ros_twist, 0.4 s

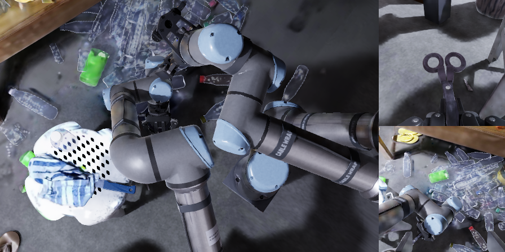R 375 -288 766, 44 0 -90, 1 -100 1, 88. L 350 -154 192, -46 59 -66, 78 63 2, 14. Camera 91 15 1844, 12 -17 -98, -80 -60 0

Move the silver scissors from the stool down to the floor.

right_twist: {linear: {x: 0.000, y: 0.000, z: 0.000}, angular: {x: 0.00, y: 0.00, z: 0.00}}
right_gripper: {position: 0.088}
left_twist: {linear: {x: -0.191, y: 0.131, z: -0.202}, angular: {x: 0.22, y: 0.17, z: -0.31}}
left_gripper: {position: 0.000}
